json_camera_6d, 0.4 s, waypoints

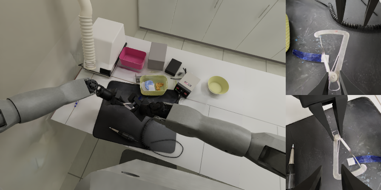R -52 76 776, -63 1 78, 53 -72 44, 28. L -117 51 832, 73 46 51, -29 88 -38, 16. Base. Head 14 66. Camera 878, 1 -41 -91
{"right": {"position": [-0.052, 0.076, 0.776], "rotation": [-0.568, -0.693, -0.445, 0.534, -0.721, 0.441], "gripper": 0.028}, "left": {"position": [-0.117, 0.051, 0.832], "rotation": [0.621, -0.133, -0.772, -0.289, 0.877, -0.384], "gripper": 0.016}, "base": [0.000, 0.000, 0.000], "head": [0.248, 1.148]}

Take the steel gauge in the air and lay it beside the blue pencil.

{"right": {"position": [-0.006, 0.088, 0.748], "rotation": [-0.564, -0.694, -0.447, 0.541, -0.720, 0.435], "gripper": 0.029}, "left": {"position": [-0.139, 0.051, 0.831], "rotation": [0.633, -0.200, -0.748, -0.170, 0.906, -0.387], "gripper": 0.000}, "base": [0.000, 0.000, 0.000], "head": [0.248, 1.148]}
